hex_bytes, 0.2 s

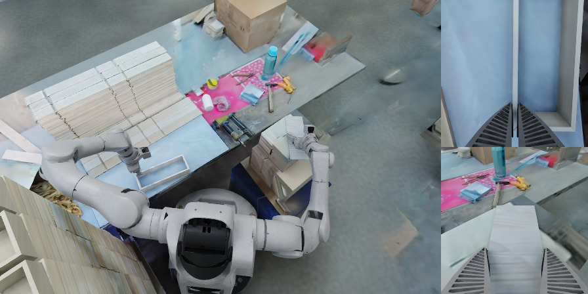R 452 1216 750, 1 70 71, 100 0 -2, 94. L -401 1312 560, 0 100 0, 44 0 -90, 7. Camera 1358, 2 88 48, 100 -3 0

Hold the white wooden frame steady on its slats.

81B7F67E080080080040C800800800800800800FA2
